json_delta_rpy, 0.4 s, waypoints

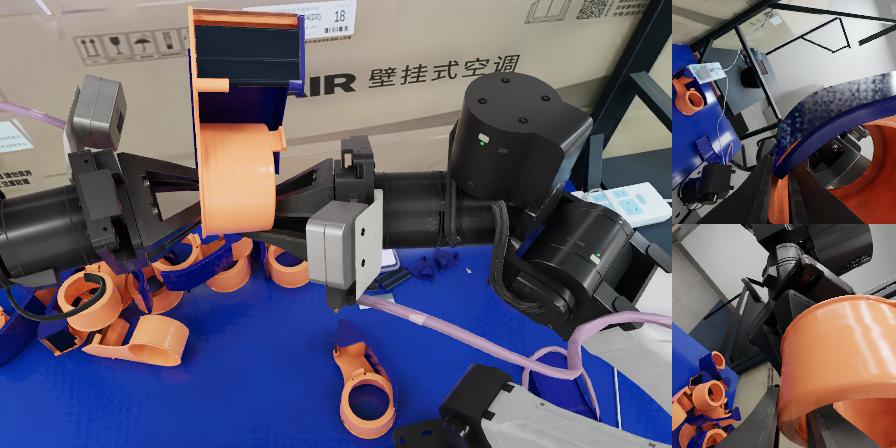R 111 -8 444, 18 98 -2, 50 -8 86, 14. L 137 15 447, 22 -97 -11, -40 -19 90, 7. Camera -123 -21 733, 59 -13 -80, -21 -98 0

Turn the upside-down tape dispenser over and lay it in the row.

{"right": {"position": {"x": -14.1, "y": -27.6, "z": -7.6}, "rotation": {"roll": -36.5, "pitch": 4.1, "yaw": -11.1}, "grip": 0.00}, "left": {"position": {"x": -15.5, "y": -1.9, "z": 12.6}, "rotation": {"roll": -32.9, "pitch": -1.5, "yaw": -5.1}, "grip": 0.00}}
